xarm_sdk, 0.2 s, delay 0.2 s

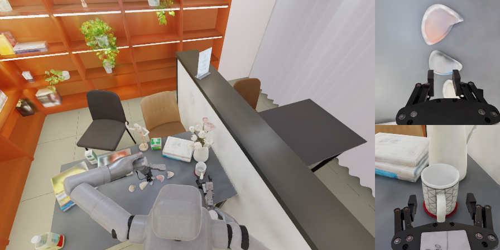R 351 -129 123, 97 17 -16, 17 -98 1, 69. L 354 245 57, 8 -13 -99, -96 -26 -4, 26. Camera -97 -16 1176, 66 2 -75, 7 -100 3
right.set_servo_cartesian([350.8, -129.0, 123.0, 177.8, -80.9, 12.2])
right.set_gripper_position(837)
left.set_servo_cartesian([354.4, 245.2, 57.3, -177.5, -8.4, -75.4])
left.set_gripper_position(312)

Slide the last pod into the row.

right.set_gripper_position(850)
left.set_servo_cartesian([352.8, 248.2, 68.7, -177.6, -8.4, -75.3])
left.set_gripper_position(800)
